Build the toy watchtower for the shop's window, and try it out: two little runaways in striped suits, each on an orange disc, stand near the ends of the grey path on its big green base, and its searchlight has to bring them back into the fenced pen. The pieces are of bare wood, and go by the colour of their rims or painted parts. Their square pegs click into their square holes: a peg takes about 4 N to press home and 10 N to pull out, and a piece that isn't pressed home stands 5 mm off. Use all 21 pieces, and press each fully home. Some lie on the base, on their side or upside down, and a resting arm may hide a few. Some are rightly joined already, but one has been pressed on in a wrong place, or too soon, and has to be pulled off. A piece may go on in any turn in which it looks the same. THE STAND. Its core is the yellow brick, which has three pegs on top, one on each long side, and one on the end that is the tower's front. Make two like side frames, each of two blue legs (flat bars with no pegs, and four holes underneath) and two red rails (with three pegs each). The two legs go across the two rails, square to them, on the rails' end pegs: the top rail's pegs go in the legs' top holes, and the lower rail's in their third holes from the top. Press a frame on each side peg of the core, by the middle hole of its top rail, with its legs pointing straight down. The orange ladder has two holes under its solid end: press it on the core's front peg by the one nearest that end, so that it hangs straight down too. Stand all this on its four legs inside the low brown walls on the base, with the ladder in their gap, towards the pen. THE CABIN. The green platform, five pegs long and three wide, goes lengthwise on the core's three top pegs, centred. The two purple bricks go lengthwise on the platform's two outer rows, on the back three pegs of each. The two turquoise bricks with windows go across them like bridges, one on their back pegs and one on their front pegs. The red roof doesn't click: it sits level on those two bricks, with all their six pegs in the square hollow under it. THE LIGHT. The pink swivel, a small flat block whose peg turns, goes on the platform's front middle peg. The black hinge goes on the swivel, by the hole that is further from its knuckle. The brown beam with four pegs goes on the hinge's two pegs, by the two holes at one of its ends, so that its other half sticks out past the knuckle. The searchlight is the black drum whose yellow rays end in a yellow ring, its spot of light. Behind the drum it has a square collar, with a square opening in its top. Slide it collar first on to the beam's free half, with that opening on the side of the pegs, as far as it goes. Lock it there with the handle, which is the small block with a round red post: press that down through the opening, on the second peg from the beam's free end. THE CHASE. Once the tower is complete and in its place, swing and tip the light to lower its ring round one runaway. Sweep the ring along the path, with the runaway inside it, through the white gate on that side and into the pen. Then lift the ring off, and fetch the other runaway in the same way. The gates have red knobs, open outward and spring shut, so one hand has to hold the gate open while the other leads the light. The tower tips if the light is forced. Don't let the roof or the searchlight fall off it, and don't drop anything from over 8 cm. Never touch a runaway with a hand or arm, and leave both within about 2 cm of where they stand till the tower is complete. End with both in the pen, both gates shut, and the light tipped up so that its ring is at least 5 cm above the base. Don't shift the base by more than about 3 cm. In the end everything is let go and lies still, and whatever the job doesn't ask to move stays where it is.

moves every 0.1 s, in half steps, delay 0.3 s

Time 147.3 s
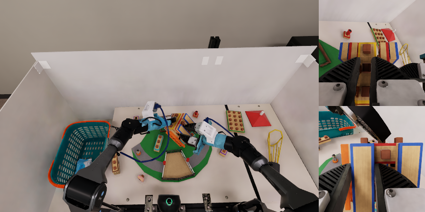C550 R524667350423539550550487586031 L514663366578542546562437453012

R502574489480492494490 L532474471499512490490
R498558485479494489490 L531470473501512491490
R492544483483498482490 L530466474501510491490
R492544483488502485490 L529460473502510489490
